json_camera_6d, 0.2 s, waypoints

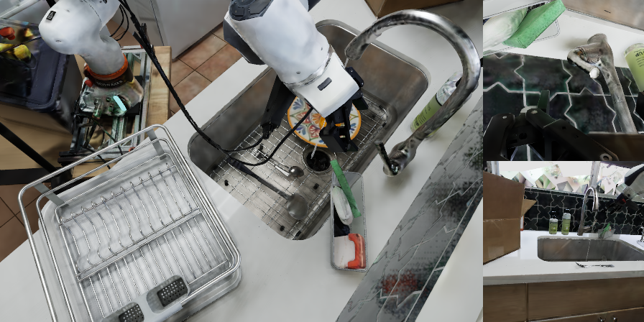R 230 -63 609, 64 42 65, 32 -91 27, 88. Camera 976, 0 -46 -89
{"arm": {"position": [0.230, -0.063, 0.609], "rotation": [-0.699, -0.037, 0.714, 0.325, -0.906, 0.271], "gripper": 0.088}}

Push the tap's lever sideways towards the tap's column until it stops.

{"done": true}
